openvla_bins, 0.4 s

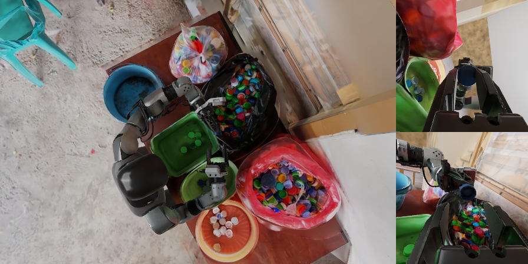R 70 53 1223, -5 -100 0, 96 -4 -28, 46. L 73 -5 1220, 55 82 -15, -29 2 -96, 24. Camera 1454, 0 -7 -100

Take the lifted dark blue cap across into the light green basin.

130 106 128 129 128 128 142 128 128 128 127 128 128 0
